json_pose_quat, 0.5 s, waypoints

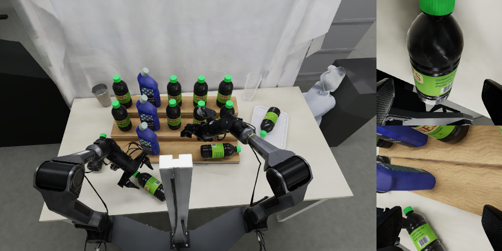R 306 -68 205, 27 60 -75, 10 -79 -60, 82. L 179 147 96, -22 -47 -85, 79 -59 13, 90. Camera -159 -22 976, 56 -4 -83, -6 -100 0
{"right": {"position": [0.306, -0.068, 0.205], "rotation": [0.322, -0.935, -0.004, -0.146], "gripper": 0.082}, "left": {"position": [0.179, 0.147, 0.096], "rotation": [0.172, 0.869, 0.416, -0.207], "gripper": 0.090}}

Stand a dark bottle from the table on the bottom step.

{"right": {"position": [0.298, -0.135, 0.172], "rotation": [0.275, -0.912, 0.298, -0.062], "gripper": 0.087}, "left": {"position": [0.176, 0.146, 0.095], "rotation": [0.171, 0.869, 0.415, -0.210], "gripper": 0.089}}
